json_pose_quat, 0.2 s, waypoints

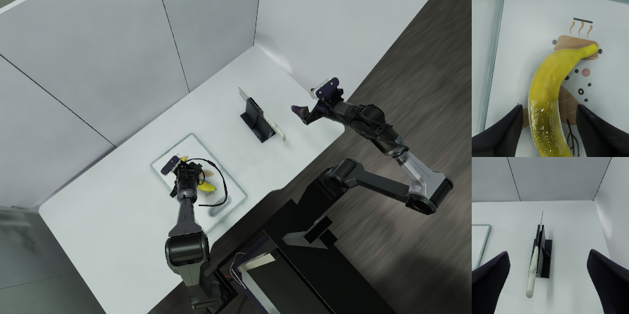R 251 -297 340, 79 3 -61, 4 -100 -1, 79. L 370 129 54, 25 6 -97, 20 -98 -1, 56. Camera 75 134 1095, 22 -19 -96, -64 -77 0
{"right": {"position": [0.251, -0.297, 0.340], "rotation": [0.011, -0.897, -0.015, -0.442], "gripper": 0.079}, "left": {"position": [0.370, 0.129, 0.054], "rotation": [0.016, -0.987, -0.098, -0.129], "gripper": 0.056}}

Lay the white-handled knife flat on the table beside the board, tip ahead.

{"right": {"rotation": [0.011, -0.897, -0.016, -0.442], "gripper": 0.080}, "left": {"position": [0.359, 0.101, 0.086], "rotation": [-0.044, -0.982, -0.102, -0.153], "gripper": 0.063}}
